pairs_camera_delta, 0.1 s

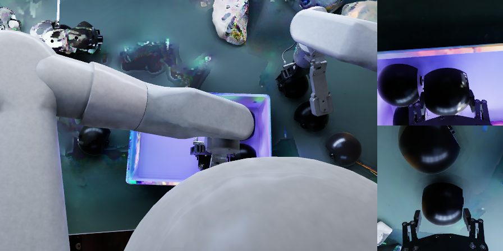R 292 -129 907, 14 22 96, -95 30 7, 70. L 59 71 842, -1 26 97, -100 -5 1, 68. Camera 899, 0 -27 -96

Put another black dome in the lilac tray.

R: position x=+2 y=+2 z=+6 rotation rx=-0.1 ry=+0.0 rz=-0.2 grip=+1 | L: position x=+1 y=+5 z=+13 rotation rx=-0.6 ry=+0.1 rz=-0.5 grip=-41
